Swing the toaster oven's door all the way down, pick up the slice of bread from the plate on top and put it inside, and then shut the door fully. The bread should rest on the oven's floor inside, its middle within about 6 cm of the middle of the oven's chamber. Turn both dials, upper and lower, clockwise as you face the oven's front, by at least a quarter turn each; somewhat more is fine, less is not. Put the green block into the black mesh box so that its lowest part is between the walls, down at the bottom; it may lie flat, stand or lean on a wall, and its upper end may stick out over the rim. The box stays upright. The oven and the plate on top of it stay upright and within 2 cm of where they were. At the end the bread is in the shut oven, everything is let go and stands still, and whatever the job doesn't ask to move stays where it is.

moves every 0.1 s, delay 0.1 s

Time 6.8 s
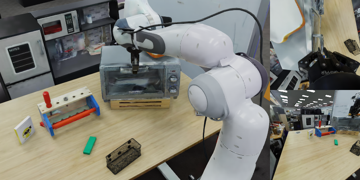C539 R500668493499600509505510401021e560601382

hold
hold
R501503485504500500500
R502505471509500500500
R502505468510500500500
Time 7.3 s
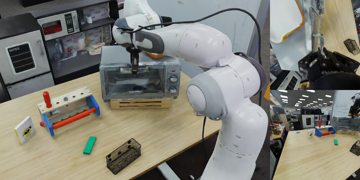C539 R499668493499600510506510401021e561601380

R504509456514501501500
R506513448515501502500
R506514453514501502500
R507519449515501502500
R507523449516501502500
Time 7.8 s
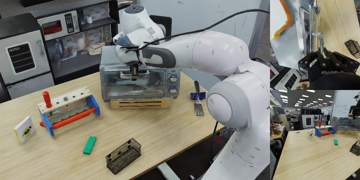C539 R499671482500597523507523403021e570599369

R507522456514501502500
R507526455515501503500
R508529456517501503500
R508526463515501503500
R509530462516501503500
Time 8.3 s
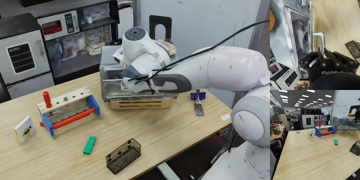C539 R499679469499593537506537407021e579599358

R509533464517501503500
R508528470515500503500
R508533470515500503500
R508537472516500503500
R508531476515500503500
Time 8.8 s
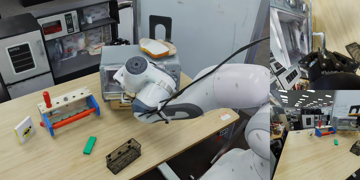C539 R500690461499586551505551414021e582600349

R508535477515500503500
R507534480514500503500
R507533482514500503500
R506525485510499503500
R506522488508499503500
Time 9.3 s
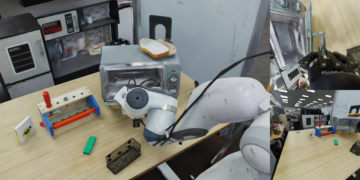C539 R501701456498577563505563423021e577601343

R505519490507499503500
R505519491507499502500
R504519491506499502500
R504519491505499502500
R504518492505499502500
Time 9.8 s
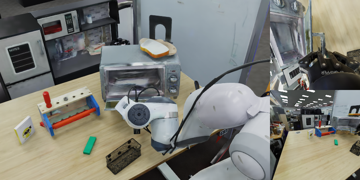C539 R501706456498573569504569428021e572601341

R504517492504499502500e491501497
R504516492504499502500e492501499
R504515492503499502500
R504512492
R503510492
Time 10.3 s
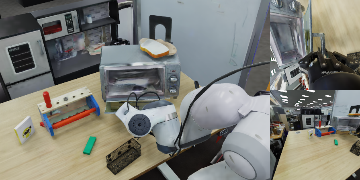C539 R501709455497569572504572431021e569601342

R503507493
R503506493
R502506493
R502506493
R503506493
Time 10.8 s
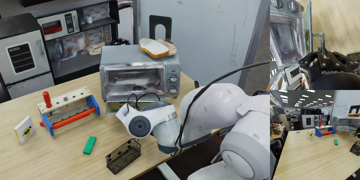C539 R501710455497569573504573431021e568601342

R503505493
R502503494
R502500495
R501499496
R501499497
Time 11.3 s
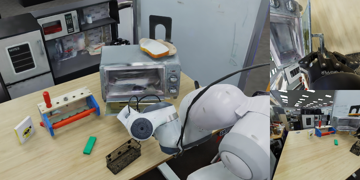C539 R502711454496569572504572431021e568601341

R501500498
hold
hold
hold
hold
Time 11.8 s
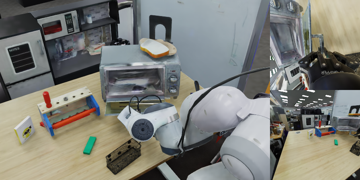C539 R502711454496569573504573432021e570602339

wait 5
R500485484499500500505
R501469468499500500505
R502447469502500499500
R506429476506499498500
R510419492508499498500
R512418503508500498500
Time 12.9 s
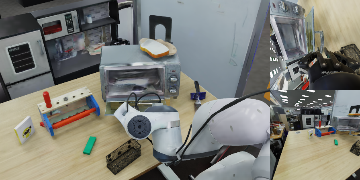C539 R500695446496567574502574433026e583606331

R515424518509501498500
R516428531510501498500
R517444539509501498505e500501498
R519456546509502497505e489495503
R520465549509502496500
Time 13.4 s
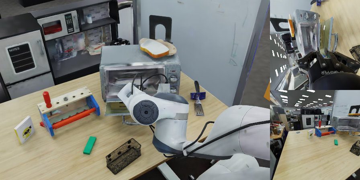C539 R505672454496557582499582443031e592612323

R513477537506501497500
R511482539506501498500
R510484543506501499500
R513483550508501499500
R510488542505501499500
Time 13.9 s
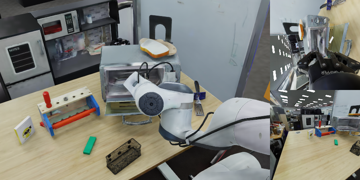C539 R511664466499549587501587451031e586610324

R510488544506502500506
R510487546506502500506
R512484551508502500500
R508488542506501500500
R507488544506501500500
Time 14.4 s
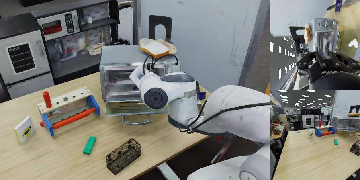C539 R517661479501541591500591459037e576606329

R508487546507501500500
R509485549508501500500
R507488543506500500500
R505489540505500500506
R504490536504500500506
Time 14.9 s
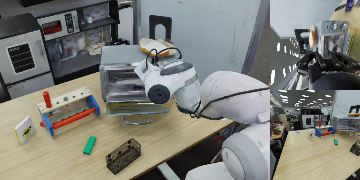C539 R521658491502533594499594467039e571603337

R505489534504500500500
R506490531504501500500
R506490528504501500500
R506491525503501500500
R505491523503501500500
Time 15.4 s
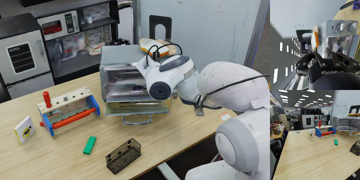C539 R523657498502530596499596470044e569601343

R506491523503501500500
R506491522503501500500
R506492522503501499500
R505492519503501499500
R504493516
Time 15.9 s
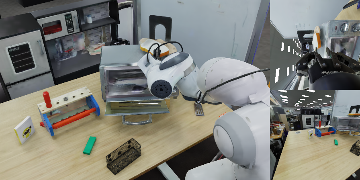C539 R524655501502528596499596472044e569600346

R503494514
R503494512
R503494512
R502495510
R501497507
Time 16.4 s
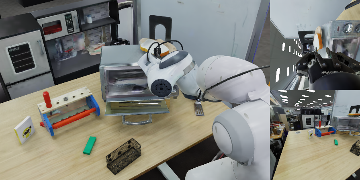C539 R524654504503526597499597474044e569600348

R500499504
hold
hold
hold
R500499498
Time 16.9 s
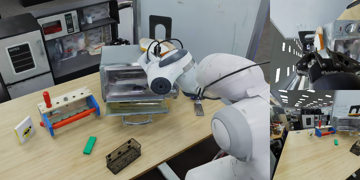C539 R524654505503526597499597474044e568599350

R500500498
R500500498
R500500498
R500500498
R500500498
R500500498
R500505503498500500500
R499510508496500500500
R499511512496500500500
R499512516496500500500
R499509518497500500500
R499506520
R499504520
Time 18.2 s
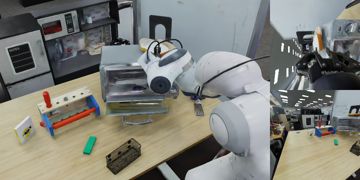C539 R525657508504528596499596472044e568599353

R499502520
R499502520
R499502519
R499502519
R498502518
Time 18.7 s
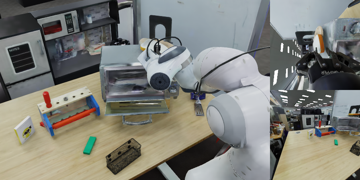C539 R525657513504528596499596472044e567598358

R498502517
R498502516
R499501513499499501486
R499501512499499501486
R499495509499499501460
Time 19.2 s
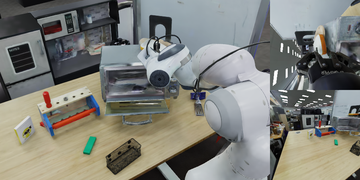C539 R525657516504528596499596472031e567598361

R499490507498499501469
R498485506498499500470
R499483504498499500478
R499475495497499499483
R501460489497499499484
